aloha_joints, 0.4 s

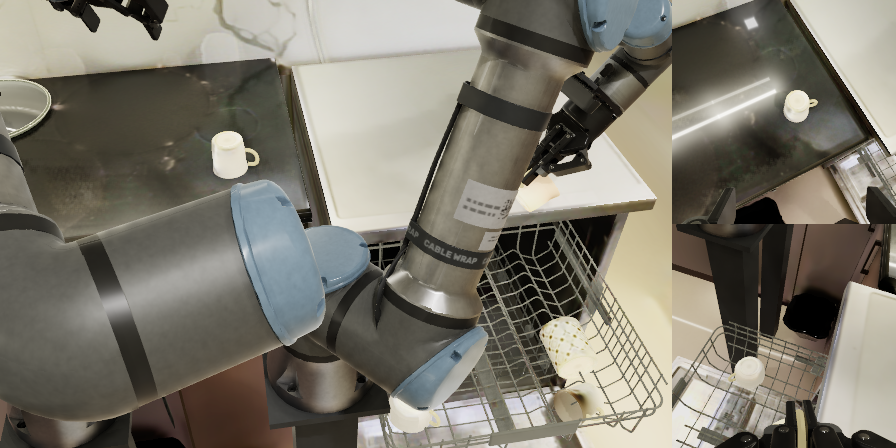R joints -140 -117 -91 -102 108 -169, 255 -545 97, -16 67 -73, 93 34 11, 8. L joints -70 -42 -120 -87 70 41, 304 42 374, 43 -21 -88, -42 -91 1, 88. Camera -593 -97 805, 74 -11 -67, -15 -99 0
[-1.218, -0.733, -2.087, -1.526, 1.222, 0.717, 1.00, -2.439, -2.043, -1.594, -1.772, 1.888, -2.947, 0.09]

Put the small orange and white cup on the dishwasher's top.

[-1.218, -0.733, -2.087, -1.526, 1.222, 0.717, 1.00, -2.361, -2.444, -1.088, -2.319, 2.049, -2.939, 0.00]
